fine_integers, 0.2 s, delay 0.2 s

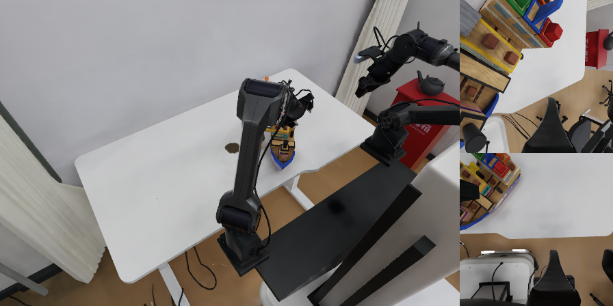R 127 -312 322, 30 -3 -95, -5 -100 1, 49. L 229 -146 218, 8 -65 -76, -8 -76 65, 56. Camera -257 508 932, 53 -37 -77, -57 -82 0
12741,-31216,32250,30823,-670,4785,4906,22855,-14591,21766,24302,-659,1355,5631

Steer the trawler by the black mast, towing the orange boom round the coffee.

12687,-31111,32311,30875,-702,4815,4994,20702,-12582,22791,24322,-3528,4937,5656
